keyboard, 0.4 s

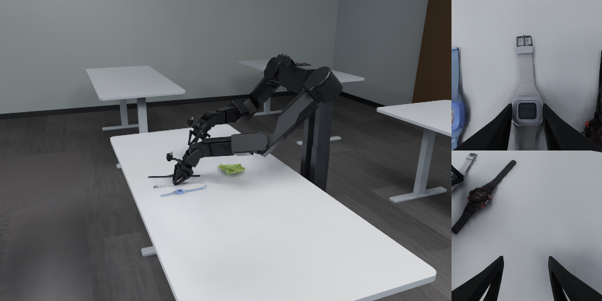R -172 698 2001, -54 75 -38, -57 0 82, 52. L -232 782 1729, -56 82 -14, -27 -1 96, 35. Camera 801, 0 34 94, 100 0 0

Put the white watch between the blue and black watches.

R> z2 L> s1 x35
